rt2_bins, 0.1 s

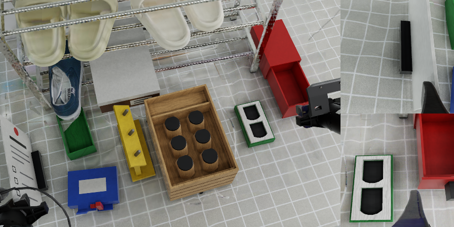R 356 -353 173, 66 2 -75, 3 -100 -1, 54. L 276 364 169, 70 2 -72, 12 -99 9, 22. Camera 19 79 997, 43 -10 -90, -22 -98 0

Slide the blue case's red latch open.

0 127 136 135 128 128 128 117 122 126 133 129 129 127 199
